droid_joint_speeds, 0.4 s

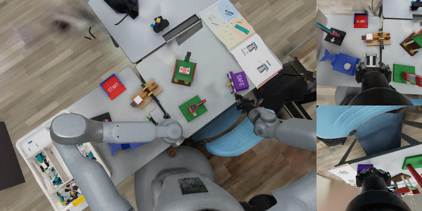R joints 54 31 -144 112 -73 -19 -21, 437 -346 37, 62 10 -78, -16 99 0, 5. L joints 157 61 -97 -118 -155 -40 -77, 340 79 62, 22 14 -97, 54 -84 0, 72. Camera 257 85 1165, 14 -2 -99, -10 -100 0

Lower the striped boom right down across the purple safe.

[-0.11, -0.04, 0.05, -0.02, -0.10, -0.11, -0.03, 0.97, 0.00, 0.00, 0.00, 0.00, 0.00, 0.00, 0.00, 0.28]
